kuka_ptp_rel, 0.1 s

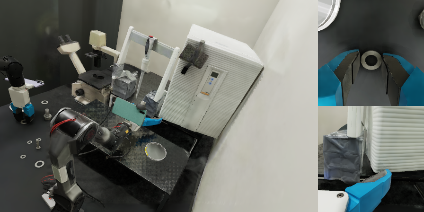R joints -1 88 -30 0 -55 137, 517 -300 213, 100 -5 -6, -5 -100 1, 157. L joints -7 77 -54 7 65 105, 236 252 12, 7 3 -100, 31 -95 -1, 33. Camera -242 -525 782, 82 19 -54, 38 -88 27

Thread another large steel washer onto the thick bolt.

L: PTP_REL {A1 -0.07, A2 0.01, A3 -0.04, A4 0.03, A5 0.05, A6 -0.06}
L: GRIP(26.2)
